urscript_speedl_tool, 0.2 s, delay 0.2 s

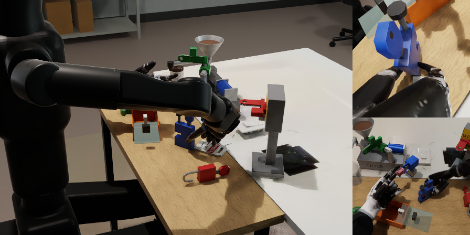R 40 738 1202, -70 70 16, 45 26 85, 22, tips 14 90 169, 14 129 188, 6 91 124, -9 97 116, -31 110 118. L -35 545 1303, 62 -65 -44, 78 54 31, 74, tips -14 78 165, -14 168 169, -3 111 116, 11 112 111, 34 113 109. Camera 768, 0 48 88, 100 0 0

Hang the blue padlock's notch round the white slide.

speedl(in_tool([0.007, 0.002, -0.003, 0.00, 0.00, 0.00]), a=5) # right
rq_move(146) # right
set_thumb([0.002, -0.017, 0.006]) # right
set_index([0.002, 0.029, 0.005]) # right
set_middle([0.000, 0.000, 0.000]) # right
set_ring([0.000, 0.000, 0.000]) # right
set_little([0.000, 0.000, 0.000]) # right
speedl(in_tool([0.000, 0.000, 0.000, 0.00, 0.00, 0.00]), a=5) # left
rq_move(46) # left
set_thumb([0.000, 0.000, 0.000]) # left
set_index([0.000, 0.000, 0.000]) # left
set_middle([0.000, 0.000, 0.000]) # left
set_ring([0.000, 0.000, 0.000]) # left
set_little([0.000, 0.000, 0.000]) # left
